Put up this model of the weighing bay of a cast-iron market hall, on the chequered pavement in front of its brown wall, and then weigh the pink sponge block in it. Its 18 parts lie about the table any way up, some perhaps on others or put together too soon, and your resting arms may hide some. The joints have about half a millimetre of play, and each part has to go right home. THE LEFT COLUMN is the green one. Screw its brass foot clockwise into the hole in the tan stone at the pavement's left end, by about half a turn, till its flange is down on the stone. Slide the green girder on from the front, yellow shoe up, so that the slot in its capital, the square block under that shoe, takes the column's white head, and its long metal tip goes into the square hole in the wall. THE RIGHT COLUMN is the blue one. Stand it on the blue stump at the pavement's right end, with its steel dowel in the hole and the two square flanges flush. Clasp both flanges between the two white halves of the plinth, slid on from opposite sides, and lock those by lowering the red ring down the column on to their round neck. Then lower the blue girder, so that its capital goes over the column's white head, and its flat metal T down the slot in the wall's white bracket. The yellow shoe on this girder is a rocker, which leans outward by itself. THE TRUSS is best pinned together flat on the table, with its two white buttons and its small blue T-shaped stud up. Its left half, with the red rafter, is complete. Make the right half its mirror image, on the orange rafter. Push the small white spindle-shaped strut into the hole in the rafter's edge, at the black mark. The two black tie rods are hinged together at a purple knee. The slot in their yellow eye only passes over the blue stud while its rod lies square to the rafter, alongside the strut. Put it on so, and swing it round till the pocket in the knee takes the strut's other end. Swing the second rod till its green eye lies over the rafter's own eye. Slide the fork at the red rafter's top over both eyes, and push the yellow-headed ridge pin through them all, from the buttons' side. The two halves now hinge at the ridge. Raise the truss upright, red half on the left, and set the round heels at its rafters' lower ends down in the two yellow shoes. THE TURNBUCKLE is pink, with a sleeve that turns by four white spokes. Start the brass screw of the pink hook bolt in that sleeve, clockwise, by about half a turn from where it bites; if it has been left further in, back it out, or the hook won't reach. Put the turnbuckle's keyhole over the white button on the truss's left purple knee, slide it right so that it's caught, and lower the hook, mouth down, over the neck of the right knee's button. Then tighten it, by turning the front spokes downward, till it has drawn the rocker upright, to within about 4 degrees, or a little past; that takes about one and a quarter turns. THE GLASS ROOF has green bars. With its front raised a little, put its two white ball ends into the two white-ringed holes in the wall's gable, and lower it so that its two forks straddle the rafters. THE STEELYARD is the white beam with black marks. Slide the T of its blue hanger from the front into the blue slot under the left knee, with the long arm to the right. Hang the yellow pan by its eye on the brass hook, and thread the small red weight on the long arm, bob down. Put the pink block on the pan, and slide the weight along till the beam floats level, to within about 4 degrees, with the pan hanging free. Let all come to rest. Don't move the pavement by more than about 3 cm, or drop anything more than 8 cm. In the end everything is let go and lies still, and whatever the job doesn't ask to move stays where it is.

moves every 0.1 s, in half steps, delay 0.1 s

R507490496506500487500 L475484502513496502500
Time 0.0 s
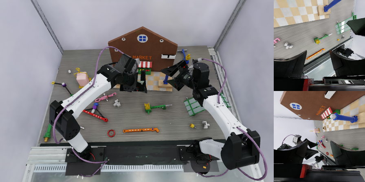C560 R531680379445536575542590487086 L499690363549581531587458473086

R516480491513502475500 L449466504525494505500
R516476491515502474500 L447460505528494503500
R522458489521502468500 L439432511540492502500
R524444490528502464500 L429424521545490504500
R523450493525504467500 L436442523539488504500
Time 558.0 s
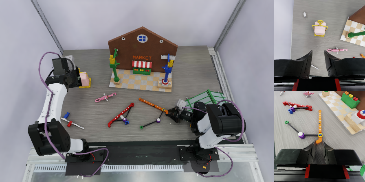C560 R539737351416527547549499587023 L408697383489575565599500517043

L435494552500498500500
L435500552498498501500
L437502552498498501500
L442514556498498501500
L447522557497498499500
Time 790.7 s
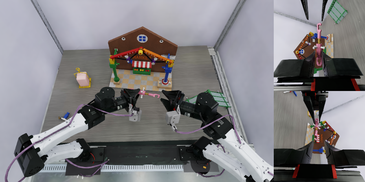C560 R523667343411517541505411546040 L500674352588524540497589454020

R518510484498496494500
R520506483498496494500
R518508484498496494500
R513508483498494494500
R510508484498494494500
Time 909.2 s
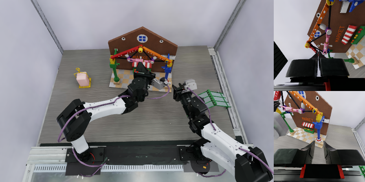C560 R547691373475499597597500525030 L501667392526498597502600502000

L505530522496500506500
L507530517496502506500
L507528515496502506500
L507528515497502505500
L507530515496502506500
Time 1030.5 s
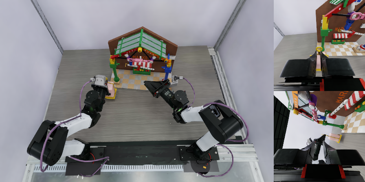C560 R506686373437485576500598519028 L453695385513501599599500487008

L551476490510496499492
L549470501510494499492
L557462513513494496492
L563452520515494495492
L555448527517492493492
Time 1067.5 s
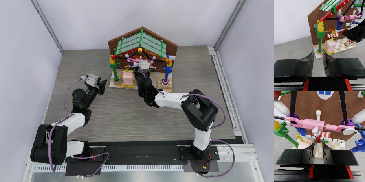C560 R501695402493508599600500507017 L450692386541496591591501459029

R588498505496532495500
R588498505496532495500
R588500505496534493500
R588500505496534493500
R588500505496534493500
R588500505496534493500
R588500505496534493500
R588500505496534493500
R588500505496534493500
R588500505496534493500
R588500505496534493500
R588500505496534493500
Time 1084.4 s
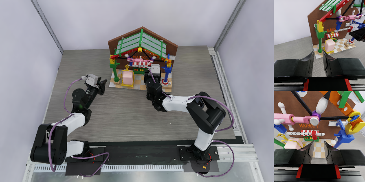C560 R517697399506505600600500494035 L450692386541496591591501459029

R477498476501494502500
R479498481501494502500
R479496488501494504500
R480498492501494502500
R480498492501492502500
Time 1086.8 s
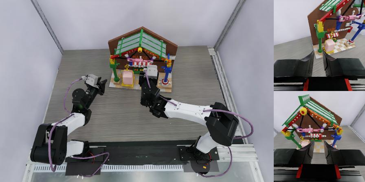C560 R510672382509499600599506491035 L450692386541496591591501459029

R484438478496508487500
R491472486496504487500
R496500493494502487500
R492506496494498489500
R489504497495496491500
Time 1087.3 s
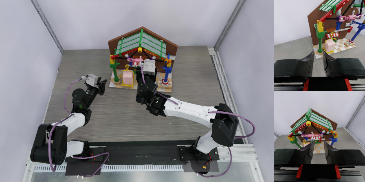C560 R509662379515498599599504485035 L450692386541496591591501459029

R487502498498496492500
R487500498498496494500
R487500498498496494500
R487500498499496496500
R485500499499496496500
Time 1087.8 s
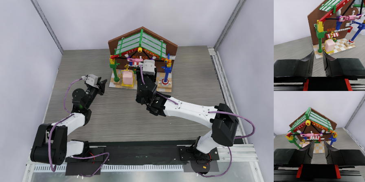C560 R509662379515499599599502485035 L450692386541496591591501459029

R485500499499494496500
R485500499499494496500
R485500499499494496500
R485500499497494497500
R485500499497494499500
R485500499
R485496499
R485496499
R485496499
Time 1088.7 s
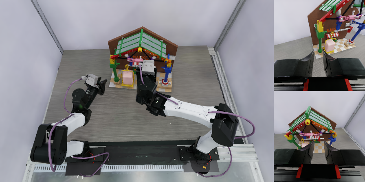C560 R509663379515499599599500485035 L450692386541496591591501459029

R485494499
R485494499
R485494499
R485494499
R485494499
R485494499
R487496500
R492502501
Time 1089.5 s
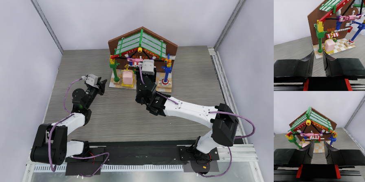C560 R509662379515499599599501485035 L450692386541496591591501459029

R492504502
R492504502
R492504501
R492504502
R494504502
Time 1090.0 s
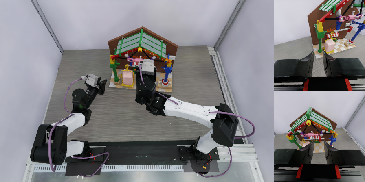C560 R509662379515500599599501485035 L450692386541496591591501459029

R494502502
R494504502
R492504502
R492502502
R492504502
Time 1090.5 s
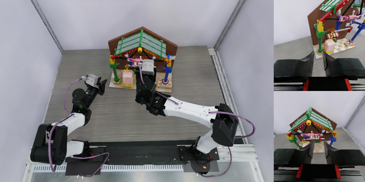C560 R509662379515500599599501485035 L450692386541496591591501459029

R492502502
R494504502
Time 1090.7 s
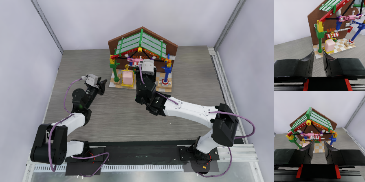C560 R509662379515500599599501485035 L450692386541496591591501459029

done
